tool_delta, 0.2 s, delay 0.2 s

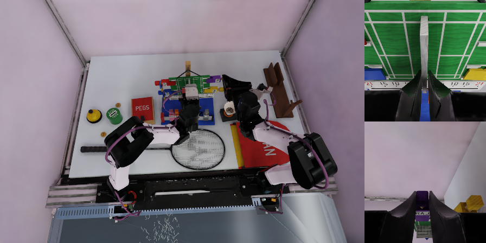R 171 731 589, -9 1 100, 7 100 0, 16. L 23 799 569, 0 0 100, 100 -9 0, 6. Camera 978, -1 88 47, 100 2 0

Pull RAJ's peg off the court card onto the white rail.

R536502494499504499485 L500500500500500500494
